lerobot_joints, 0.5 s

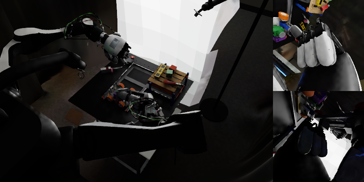R joints -52 -43 35 37 33 0, 335 -68 141, 25 93 26, -77 3 64, 73, tips 33 119 72, 36 21 79, 23 74 6, 39 72 -7, 54 70 -19. L joints 8 -73 97 101 -69 -3, 487 75 150, -31 -17 -94, -4 -98 19, 36, tips 35 -105 75, 36 -43 78, 19 -74 13, 34 -73 -1, 49 -73 -14. Camera -164 -429 899, 55 34 -77, 53 -85 0
{"right_j1.pos": -51.6, "right_j2.pos": -42.8, "right_j3.pos": 35.4, "right_j4.pos": 36.9, "right_j5.pos": 32.8, "right_j6.pos": 0.4, "right_grip.pos": 77, "right_thumb_x.pos": 33.4, "right_thumb_y.pos": 119.4, "right_thumb_z.pos": 72.3, "right_index_x.pos": 35.5, "right_index_y.pos": 21.3, "right_index_z.pos": 79.5, "right_middle_x.pos": 23.1, "right_middle_y.pos": 74.3, "right_middle_z.pos": 5.8, "right_ring_x.pos": 38.7, "right_ring_y.pos": 72.4, "right_ring_z.pos": -6.9, "right_little_x.pos": 54.2, "right_little_y.pos": 70.5, "right_little_z.pos": -19.4, "left_j1.pos": 8.0, "left_j2.pos": -73.3, "left_j3.pos": 97.4, "left_j4.pos": 100.7, "left_j5.pos": -69.4, "left_j6.pos": -2.8, "left_grip.pos": 38, "left_thumb_x.pos": 35.2, "left_thumb_y.pos": -105.0, "left_thumb_z.pos": 74.8, "left_index_x.pos": 35.7, "left_index_y.pos": -42.8, "left_index_z.pos": 77.7, "left_middle_x.pos": 19.3, "left_middle_y.pos": -73.6, "left_middle_z.pos": 13.4, "left_ring_x.pos": 34.0, "left_ring_y.pos": -73.2, "left_ring_z.pos": -0.6, "left_little_x.pos": 48.6, "left_little_y.pos": -72.9, "left_little_z.pos": -14.3}

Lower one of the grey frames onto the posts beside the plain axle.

{"right_j1.pos": -58.5, "right_j2.pos": -44.2, "right_j3.pos": 29.8, "right_j4.pos": 54.7, "right_j5.pos": 42.8, "right_j6.pos": -4.9, "right_grip.pos": 32, "right_thumb_x.pos": 33.5, "right_thumb_y.pos": 119.3, "right_thumb_z.pos": 72.3, "right_index_x.pos": 35.5, "right_index_y.pos": 21.4, "right_index_z.pos": 79.4, "right_middle_x.pos": 23.1, "right_middle_y.pos": 74.3, "right_middle_z.pos": 5.8, "right_ring_x.pos": 38.8, "right_ring_y.pos": 72.4, "right_ring_z.pos": -6.8, "right_little_x.pos": 54.2, "right_little_y.pos": 70.5, "right_little_z.pos": -19.4, "left_j1.pos": 11.5, "left_j2.pos": -76.2, "left_j3.pos": 90.2, "left_j4.pos": 95.0, "left_j5.pos": -64.0, "left_j6.pos": -7.6, "left_grip.pos": 45, "left_thumb_x.pos": 35.2, "left_thumb_y.pos": -105.3, "left_thumb_z.pos": 74.9, "left_index_x.pos": 35.7, "left_index_y.pos": -42.7, "left_index_z.pos": 77.7, "left_middle_x.pos": 19.3, "left_middle_y.pos": -73.6, "left_middle_z.pos": 13.4, "left_ring_x.pos": 34.0, "left_ring_y.pos": -73.2, "left_ring_z.pos": -0.6, "left_little_x.pos": 48.5, "left_little_y.pos": -72.9, "left_little_z.pos": -14.4}
